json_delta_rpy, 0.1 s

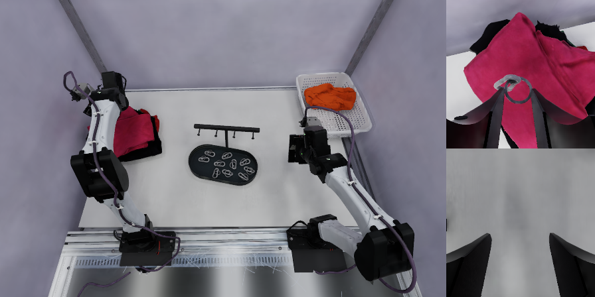R 286 -264 144, 73 -1 -69, 0 -100 1, 60. L 399 467 225, 25 75 -61, 96 -26 7, 28. Camera -177 13 955, 52 1 -86, -1 -100 -2

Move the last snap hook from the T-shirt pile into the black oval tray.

{"right": {"grip": 0.72}, "left": {"position": {"x": -6.6, "y": -23.6, "z": -6.9}, "rotation": {"roll": -1.2, "pitch": 0.5, "yaw": -1.7}, "grip": 0.00}}
